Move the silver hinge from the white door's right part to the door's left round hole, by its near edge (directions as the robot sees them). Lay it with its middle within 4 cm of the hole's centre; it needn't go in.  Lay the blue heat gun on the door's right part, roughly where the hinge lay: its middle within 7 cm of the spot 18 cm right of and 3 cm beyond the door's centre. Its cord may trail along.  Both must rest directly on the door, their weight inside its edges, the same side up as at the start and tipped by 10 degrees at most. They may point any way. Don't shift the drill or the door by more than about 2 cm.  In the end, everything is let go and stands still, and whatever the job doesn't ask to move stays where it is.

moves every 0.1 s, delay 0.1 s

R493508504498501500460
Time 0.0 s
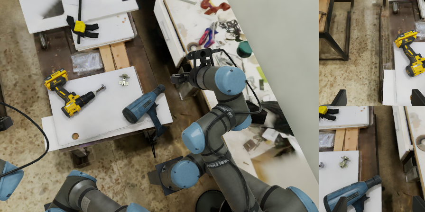C569 R560695349484587548595500531088 L399696292482587546594501535087

R486517508496503500460
R473532515493505499460
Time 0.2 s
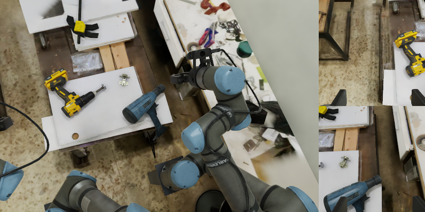C569 R559696349484587547595501530081 L399696292482587546594501535087

R467540519491507499472
R461547522490507498487
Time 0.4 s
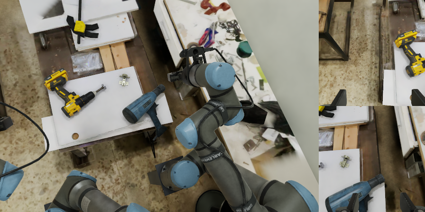C569 R554702352486589543596502527054 L399696292482587546594501535087

R460548523489508498500
R458549523489508498500
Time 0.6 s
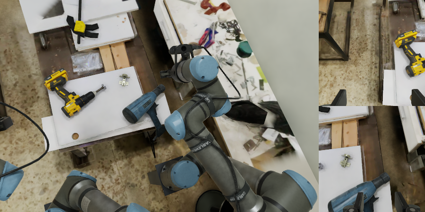C569 R547710356489592538597502522046 L399696292482587546594501535087

R458549523489508499500
R458548523490508499500
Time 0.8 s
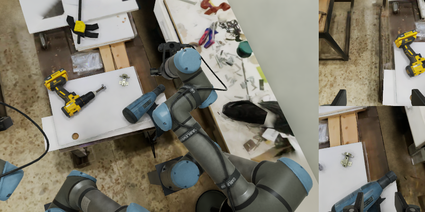C569 R540719360492595532599502517046 L399696292482587546594501535087

R458548523490508499500
R458548523489508499500
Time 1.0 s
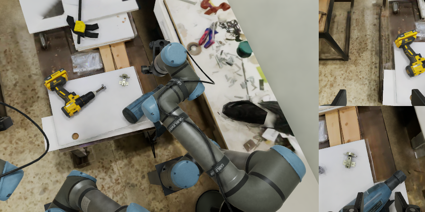C569 R533728364494596526599503512046 L399696292482587546594501535087

R458548523489508499500
R459549523490507499500
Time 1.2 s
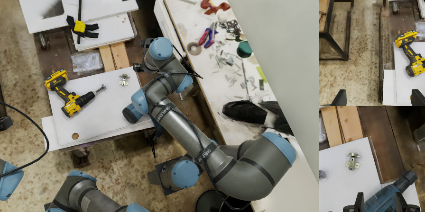C569 R525736369496598520600503507046 L399696292482587546594501535087

R459550523491507499500
R461552521491506499500
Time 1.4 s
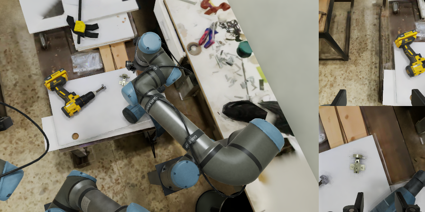C569 R518745373498599514600502502046 L399696292482587546594501535087

R463553520490507499500
R470554516491507499500
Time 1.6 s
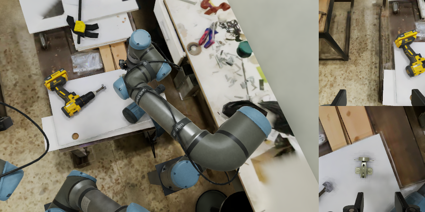C569 R511755377499600508600501498046 L399696292482587546594501535087

R474554514492506499500
R485545508495504499500
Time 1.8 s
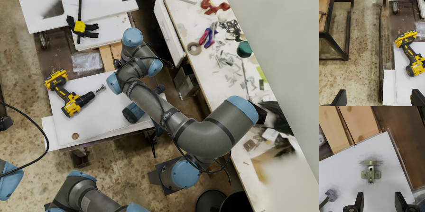C569 R506764380500600502600500493046 L399696292482587546594501535087

R491535505
R498518501
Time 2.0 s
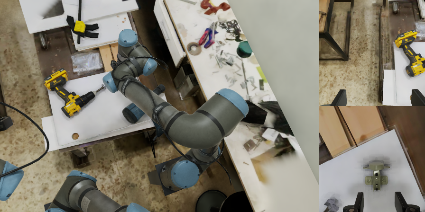C569 R503771381500600499600500491046 L399696292482587546594501535087

R499508501
hold
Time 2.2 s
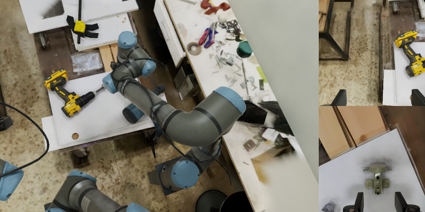C569 R503775381500600499600500491046 L399696292482587546594501535087

hold
R500511500
R501521500500499500500
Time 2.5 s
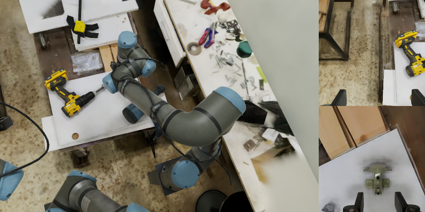C569 R503775381500600499600500491046 L399696292482587546594501535087

R501533499
R502538499500498500500
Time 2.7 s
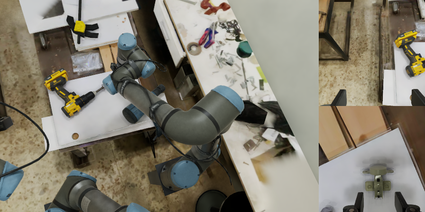C569 R503780381500600499600500491046 L399696292482587546594501535087

R501534499
R501526500
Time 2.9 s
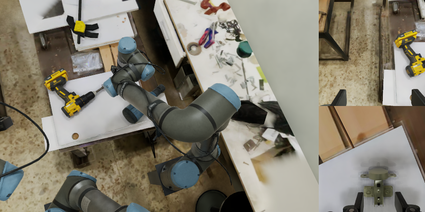C569 R503786381500600499600500492046 L399696292482587546594501535087

R500517500
R500515500
